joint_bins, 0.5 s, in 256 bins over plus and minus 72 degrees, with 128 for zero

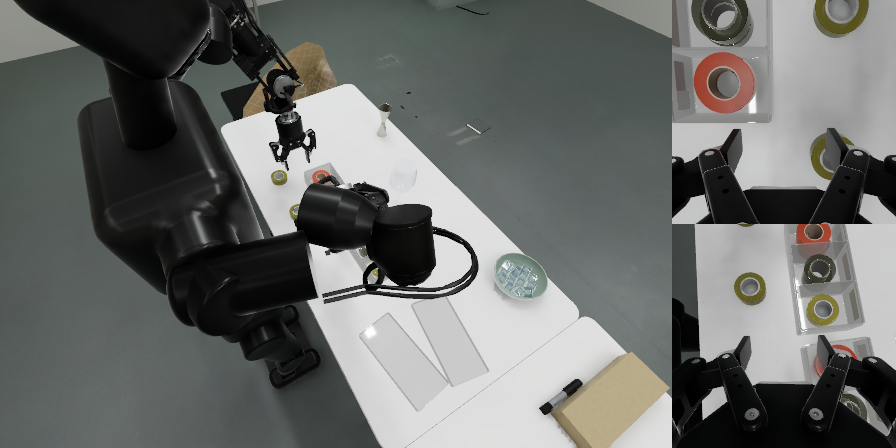R joints 91 -19 -24 103 88 -20 4, 287 19 113, 11 54 -84, 99 -14 4, 70. L joints -102 37 55 -94 -62 8 27, 310 259 84, 1 -17 -99, -100 3 -2, 70. Camera 49 -468 846, 28 50 -82, 88 -48 0

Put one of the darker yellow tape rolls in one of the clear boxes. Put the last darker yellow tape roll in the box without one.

97 164 132 104 126 142 157 208 142 137 136 121 140 120 111 209
